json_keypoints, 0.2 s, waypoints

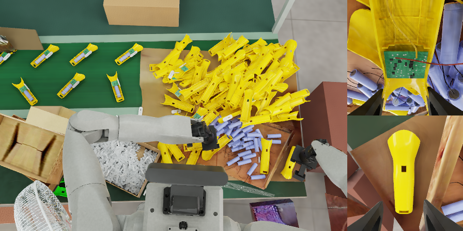R 353 -512 90, 0 0 -100, 41 91 0, 45. L 423 -143 76, 6 -41 -91, 99 17 0, 47. Camera 30 24 1391, 36 2 -93, 6 -100 0
{"right": {"points": [352.8, -511.5, 209.5, 339.9, -541.3, 89.5, 366.4, -482.2, 89.5]}, "left": {"points": [415.3, -94.1, 185.4, 456.1, -137.1, 75.8, 389.8, -148.3, 76.1]}}

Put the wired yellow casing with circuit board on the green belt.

{"right": {"points": [352.8, -511.4, 209.5, 339.6, -541.8, 89.6, 366.6, -481.5, 89.5]}, "left": {"points": [417.3, -91.0, 216.1, 454.3, -134.6, 106.7, 396.9, -144.6, 106.8]}}
